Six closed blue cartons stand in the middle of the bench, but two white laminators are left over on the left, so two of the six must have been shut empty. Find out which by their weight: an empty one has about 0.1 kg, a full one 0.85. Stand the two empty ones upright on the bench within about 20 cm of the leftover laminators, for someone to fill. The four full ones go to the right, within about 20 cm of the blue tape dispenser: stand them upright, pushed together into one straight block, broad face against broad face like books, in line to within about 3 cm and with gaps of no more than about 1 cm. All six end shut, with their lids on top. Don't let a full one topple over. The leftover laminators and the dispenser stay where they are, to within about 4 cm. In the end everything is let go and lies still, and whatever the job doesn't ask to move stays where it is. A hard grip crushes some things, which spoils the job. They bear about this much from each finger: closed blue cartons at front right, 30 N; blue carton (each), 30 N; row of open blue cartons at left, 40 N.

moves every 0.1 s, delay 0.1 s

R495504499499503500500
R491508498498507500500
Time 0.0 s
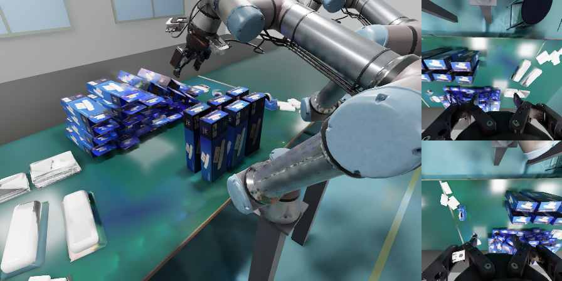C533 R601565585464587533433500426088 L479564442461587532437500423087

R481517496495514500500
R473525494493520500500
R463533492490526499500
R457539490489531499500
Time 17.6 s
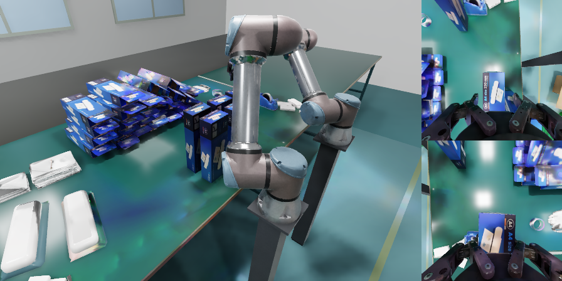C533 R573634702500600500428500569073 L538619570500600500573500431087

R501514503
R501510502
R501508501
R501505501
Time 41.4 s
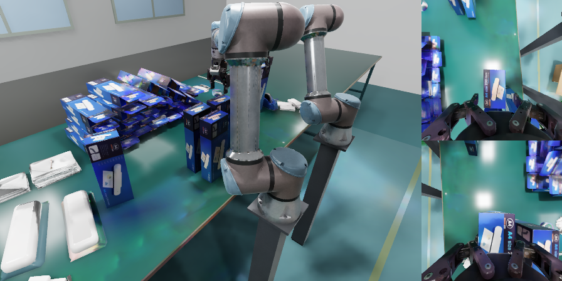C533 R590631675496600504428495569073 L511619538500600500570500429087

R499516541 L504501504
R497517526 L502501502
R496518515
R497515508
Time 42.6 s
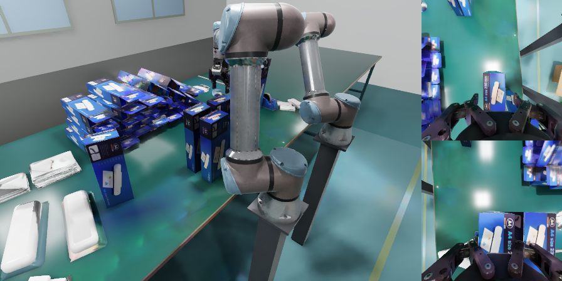C533 R590638687496600504428494569073 L513620539500600500570500429087

hold
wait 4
R500499500500500500505 L498511499500499500500
R500499500500500500505 L496520498500498500500
R500499500500500500505 L495534498
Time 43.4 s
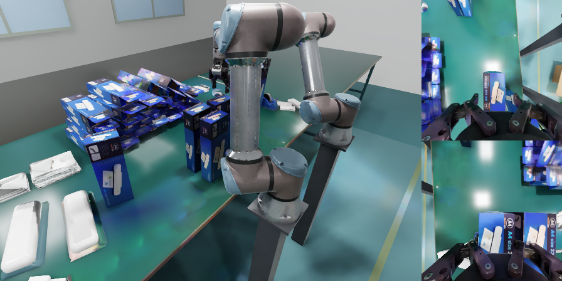C533 R590638687495600504428494569073 L513620539500600500570500429087

R500499500500500500505 L495545498
R500494499 L496549498
R501489499 L497550499
R501481499 L498541499
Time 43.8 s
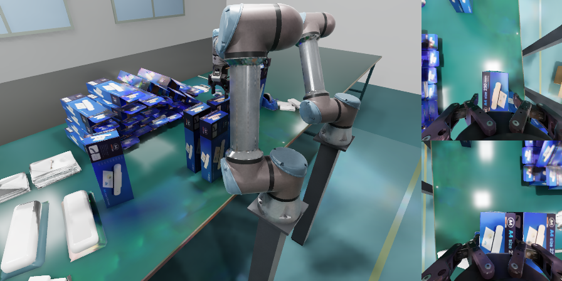C533 R590638688495600504428494569077 L512628539500600500571500430087

R500475500 L499533499
R500471500 L499522499
R500470500 L499514499
R500461500500500500510 L499509499500499500485
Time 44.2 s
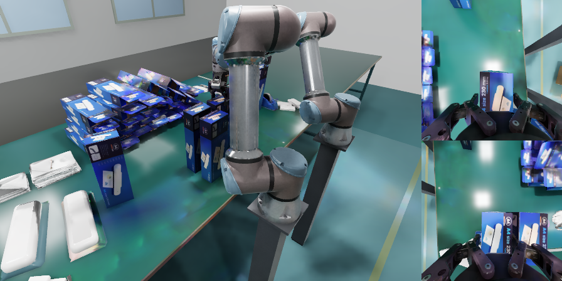C533 R590632687495600504428494569077 L512636539500600500571500430087

R500453500500500500510 L499506499500499500485
R500448500500500500510 L499504499500499500485
R501447499500500500510 L499502500
R501456499 L500496500499500500493
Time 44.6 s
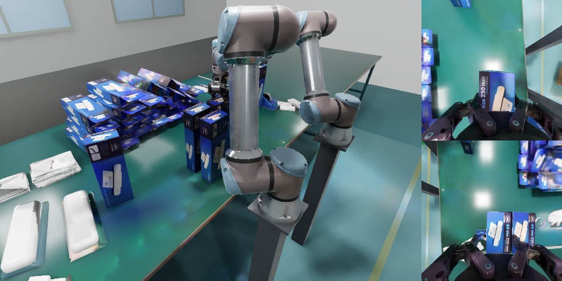C533 R590622688495600504428494569086 L511638538500600500572500430076

R501466499 L500490500
R500477500 L500484500
R500486500 L500478501
R500492500 L500477501
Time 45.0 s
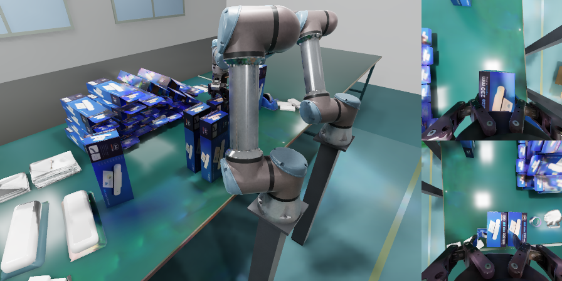C533 R590614687495600504428494569087 L511637538500600499572499430073

R500496500 L500477501
R500498500 L500482501
L501487501
L501490501
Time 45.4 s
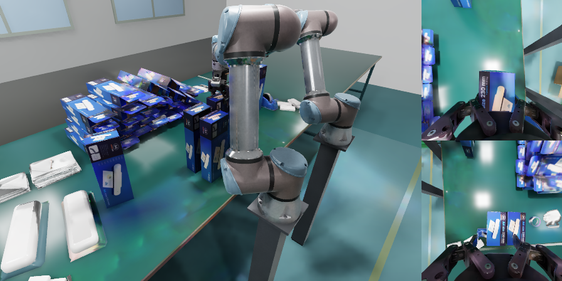C533 R590612688495600504428494569087 L511634538500600499572499431073

L501493501
L501494501
L501494501
L501495501
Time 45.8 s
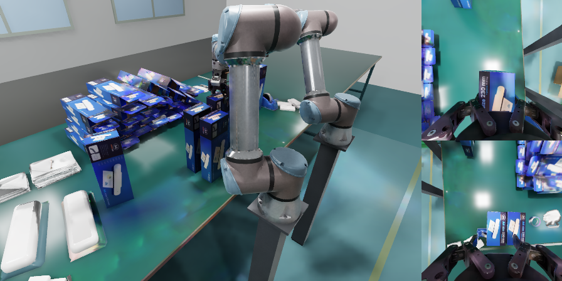C533 R590612688495600504428494569087 L511632538500600499572499431073

L501496501
L501498501
hold
hold
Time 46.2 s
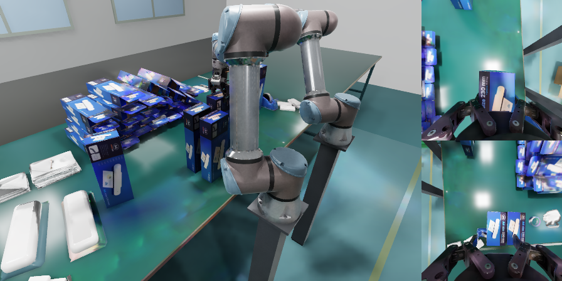C533 R590612688495600504428494569087 L511631538500600500572500430073

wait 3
L493502506
L487502513
L475503524
L465503533
R495500490 L454503538
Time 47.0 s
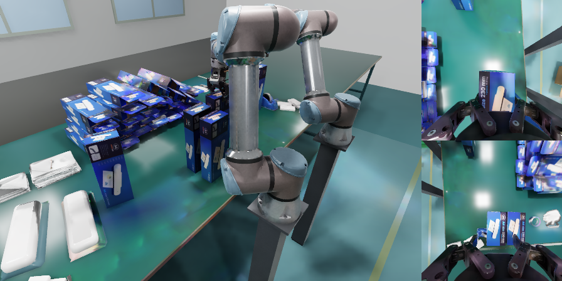C533 R590612688495600504428494569087 L509631541500600500572500430073

R489501481 L445502540
R476501460 L436502530
R465502443500499499500 L430502519
R454503425 L426502496
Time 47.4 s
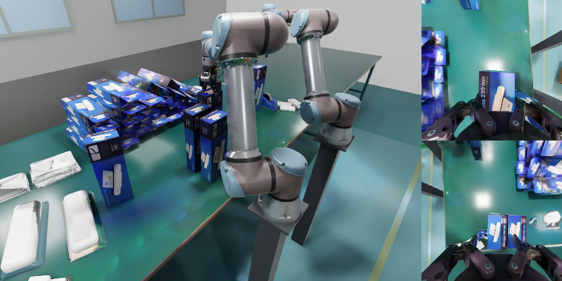C533 R587612683495600504428494569087 L497631550500600500572500430073

R447503412 L424502476500501500500
R444504404 L421502453500502500500
R441504400 L418502436500503500500
R440504398499499499500 L414502426500505500500
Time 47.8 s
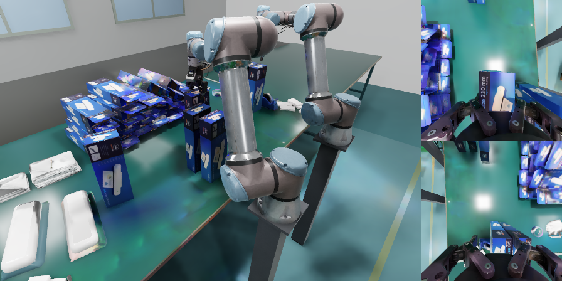C533 R575613663496600503428495569087 L479632546500600500571500430073

R440504397 L411500420500506500500
R439504396 L410500418500507500500
R439505396 L410500418500507500500
R439505396500499498500 L421500415500507500500
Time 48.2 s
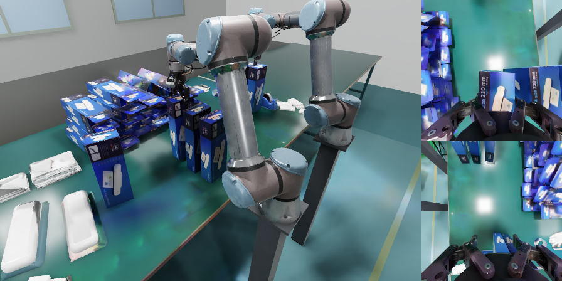C533 R560614638496600502427495568087 L458632528500600500568500426073

R439505396 L431500413500507500500
R439504397 L453500411500507500500
R439504397 L472500411500507500500
R439504397499500499500 L490500414500507500500
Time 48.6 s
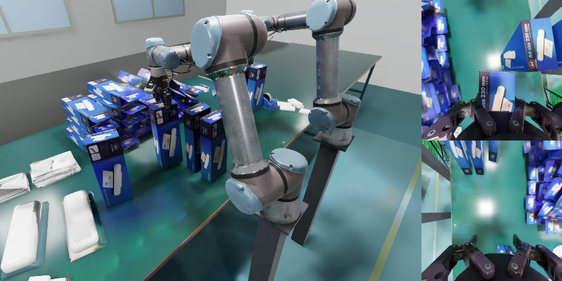C533 R545615613497600502427496568087 L441632508500600500563500422073

R439504397 L503500416500506500500
R439504396 L511501419500506500500
R439504396499499499500 L515501420500505500500
R439504396 L515501420500505500500
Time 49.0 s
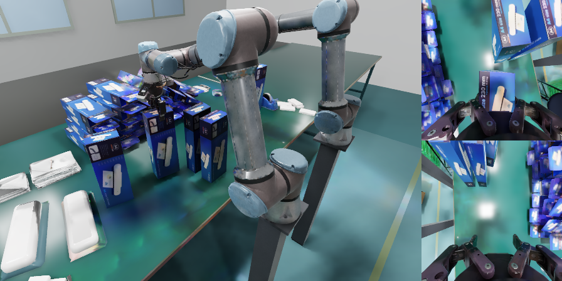C533 R530616588498600501426497568087 L440632488500600500558500419073

R439505396 L514501419500505500500
R439505397 L506501413500505500500
R439505397500499498500 L498501408500505500500
R438505397 L479501403500505500500
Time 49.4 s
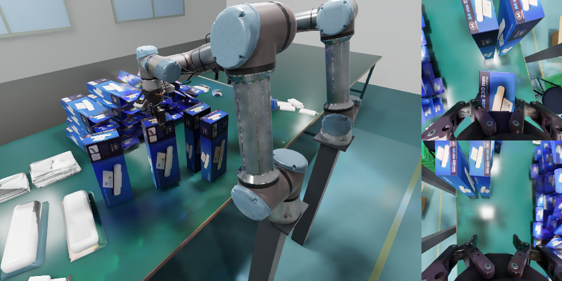C533 R515617563498600501426498567087 L443632468500600500555500416073

R438505397 L463501400500505500500
R438505397 L442501405500504500500
R439505397 L427500411500503500500
R444505406499499499500 L418500424
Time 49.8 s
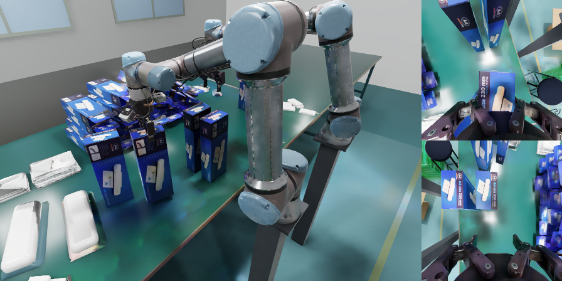C533 R500618538499600501425499567087 L435632445500600500551500414073

R449505414 L415501434
R460504432 L422502448
R469503447 L431504459
R480502465 L449510471
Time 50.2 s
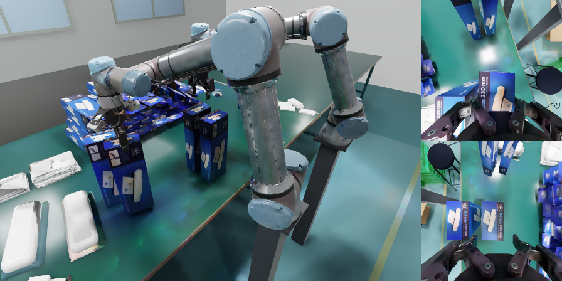C533 R488619518500600500425500566087 L416631429500600500550500413073

R488502479 L464516481
R493501489 L479518488
R497501495 L488519493
R498501498 L494516496
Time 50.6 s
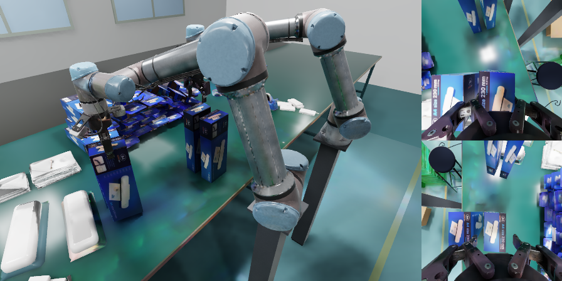C533 R484619511500600500425500566087 L406634424500600500550500413073

L497514497
L499511498
L500508498
L500506498
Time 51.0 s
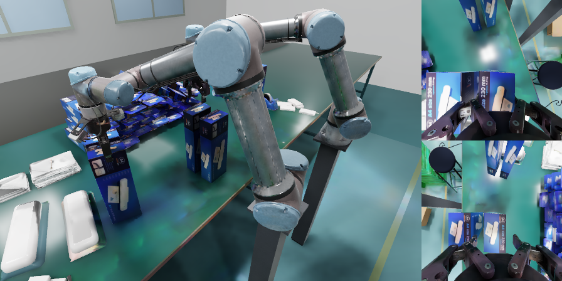C533 R484619511500600500425500566087 L405637424500600500550500413073

L500504498
L500503498
L500503498
L501502498
L501502499
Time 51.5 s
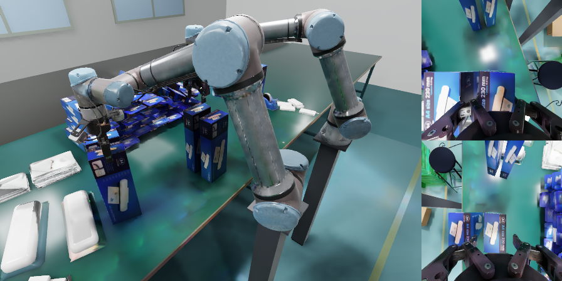C533 R484619511500600500425500566087 L405638423500600500550500413073

hold
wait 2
R501510502 L501500499500500500509
R501519503 L501500499500500500509
R501532504 L501500499500500500509
